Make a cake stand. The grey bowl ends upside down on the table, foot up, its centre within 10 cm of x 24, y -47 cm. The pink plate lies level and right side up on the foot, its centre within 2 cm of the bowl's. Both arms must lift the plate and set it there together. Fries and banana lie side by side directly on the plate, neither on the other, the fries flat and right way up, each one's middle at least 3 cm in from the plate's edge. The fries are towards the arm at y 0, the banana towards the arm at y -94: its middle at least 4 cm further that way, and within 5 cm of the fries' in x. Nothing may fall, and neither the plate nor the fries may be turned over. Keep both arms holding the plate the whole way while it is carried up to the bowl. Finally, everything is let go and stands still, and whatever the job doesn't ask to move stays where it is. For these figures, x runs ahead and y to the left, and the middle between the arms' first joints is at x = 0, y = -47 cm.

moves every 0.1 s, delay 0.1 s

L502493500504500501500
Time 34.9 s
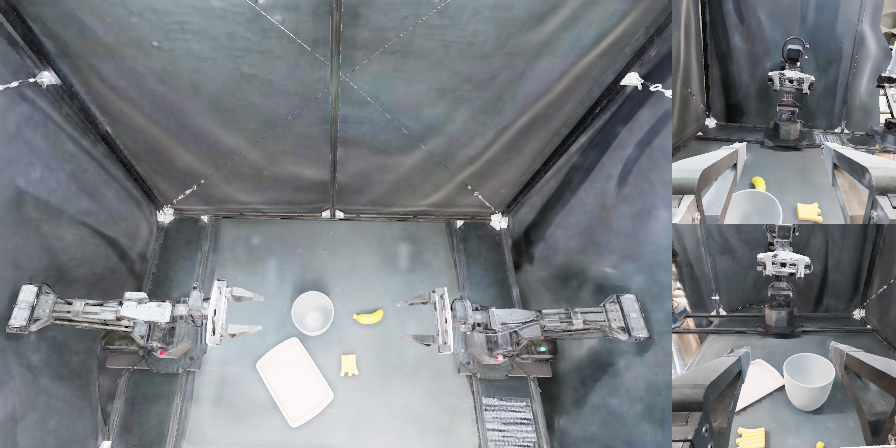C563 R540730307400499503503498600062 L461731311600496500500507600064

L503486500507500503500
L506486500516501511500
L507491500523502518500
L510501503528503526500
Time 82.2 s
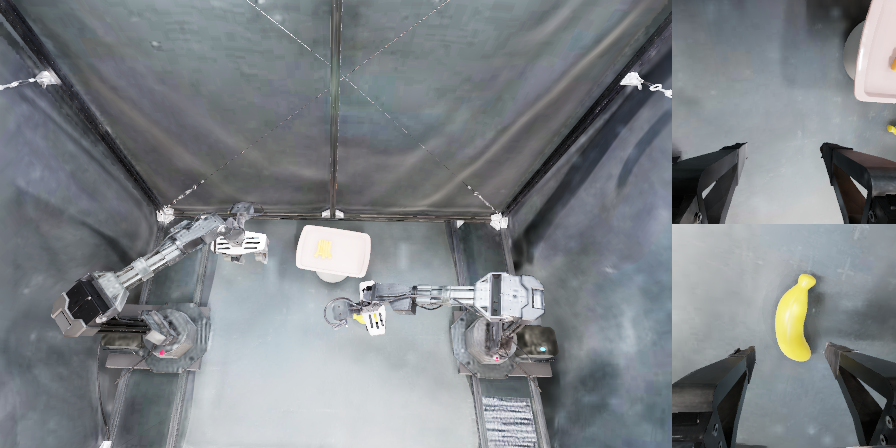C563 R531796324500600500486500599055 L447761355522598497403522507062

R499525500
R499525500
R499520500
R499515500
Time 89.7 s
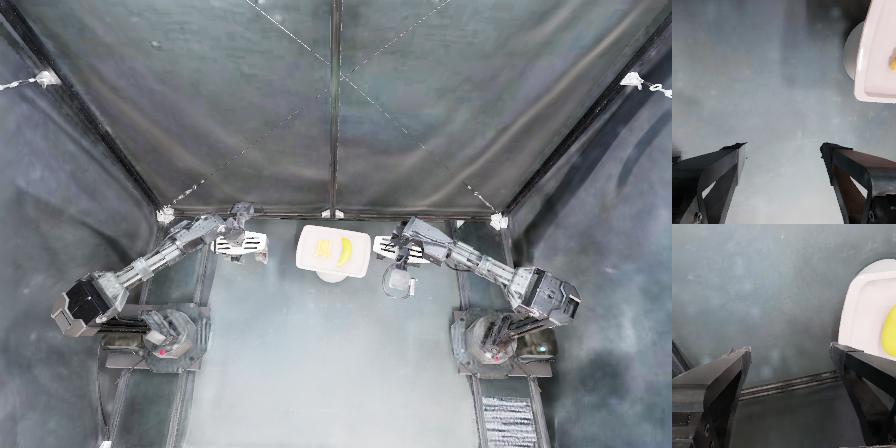C563 R548759353498600501403498523062 L447761355522598497403522507062

R504510499
R503509499
R502509499
R502510499
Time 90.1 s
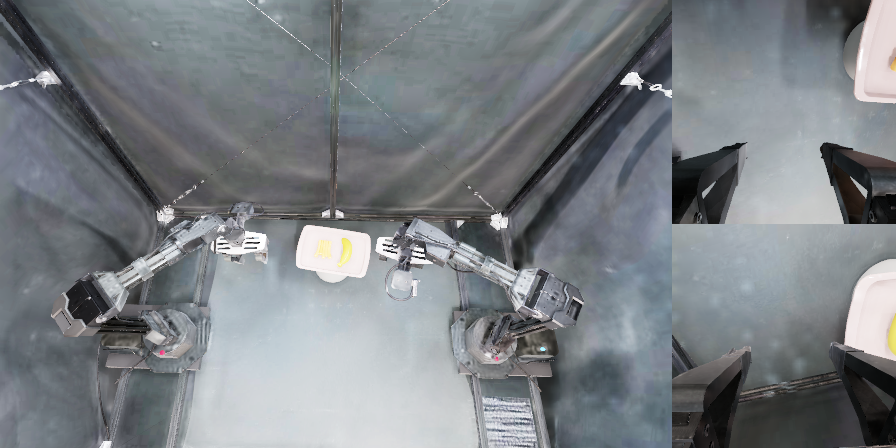C563 R549760353498600501403498524062 L447761355522598497403522507062

R501508499
R501507500
R501504500
hold
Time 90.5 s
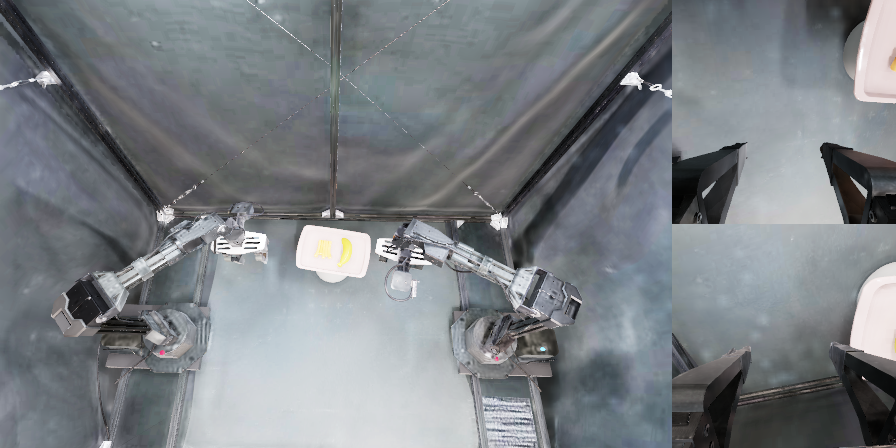C563 R549762353500600500403500524062 L447761355522598497403522507062

hold
hold
hold
hold
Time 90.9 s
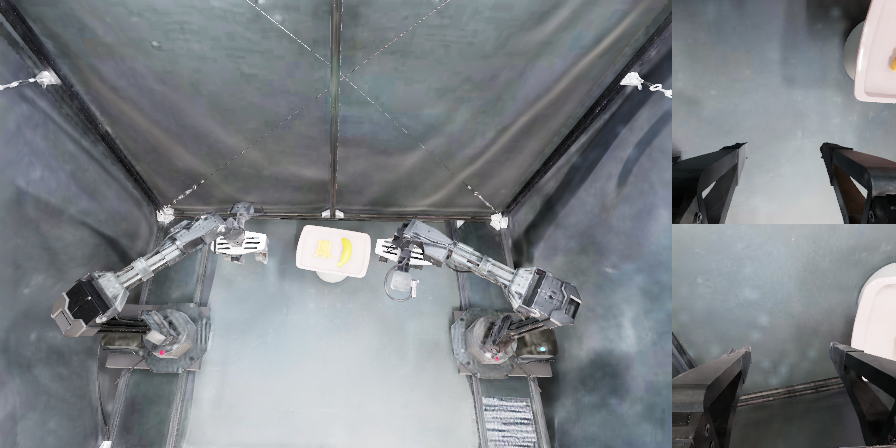C563 R549762353500600500403500524062 L447761355522598497403522507062

hold
hold
hold
hold
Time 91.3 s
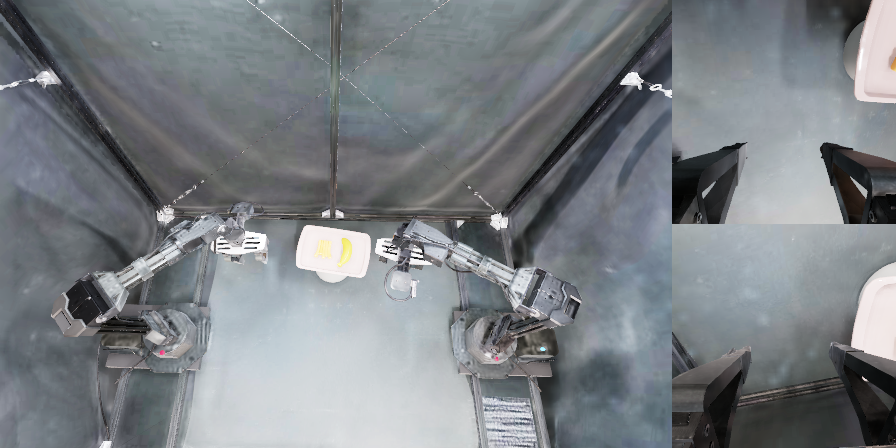C563 R549762353500600500403501524062 L447761355522598497403522507062

hold
hold
hold
hold
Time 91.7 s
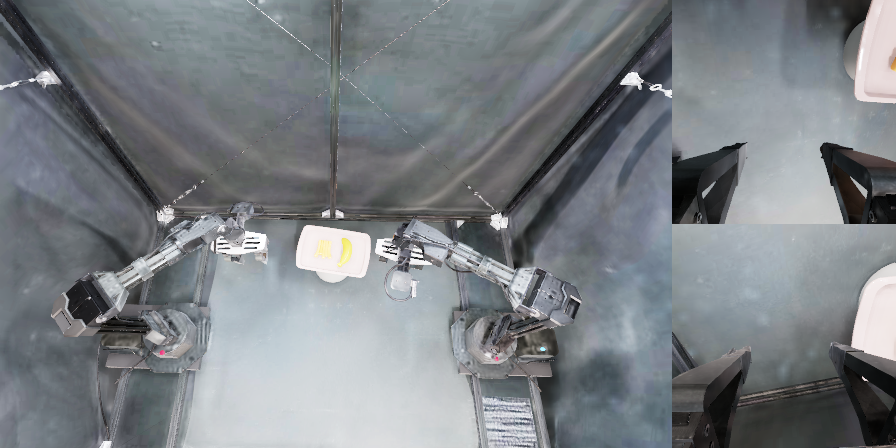C563 R549762353501600500403501524062 L447761355522598497403522507062

done
